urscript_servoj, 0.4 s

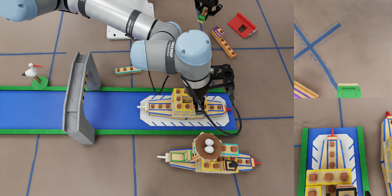R joints 37 -8 41 -65 119 -14, 588 226 175, 4 32 -95, 100 -8 1, 57. L joints 11 -63 -140 -113 -81 -61, 83 371 103, 0 1 -100, -60 -80 -1, 32. Camera 845 -9 791, -42 7 -91, 8 100 5
servoj([0.6381, -0.1370, 0.7212, -1.1390, 2.0832, -0.2404]) # right
rq_move(89) # right
servoj([0.1909, -1.1043, -2.4446, -1.9648, -1.4076, -1.0636]) # left
rq_move(162) # left

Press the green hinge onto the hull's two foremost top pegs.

servoj([0.6661, -0.2034, 0.9154, -1.2822, 2.1026, -0.1991]) # right
rq_move(88) # right
servoj([-0.3174, -1.5966, -2.4629, -1.4330, -1.7830, -1.3516]) # left
rq_move(254) # left
